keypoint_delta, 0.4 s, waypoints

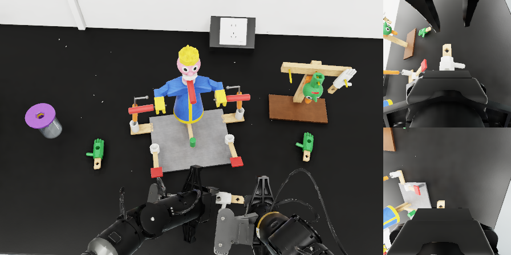R 130 684 179, -7 87 49, -2 49 -87, 35. L 55 725 224, 63 66 42, -9 60 -80, 25. Camera 824, 1 87 49, 100 -1 0

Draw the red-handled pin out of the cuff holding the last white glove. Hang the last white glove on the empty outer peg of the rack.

R500500500500498504500502496 L502500490514485494507521457
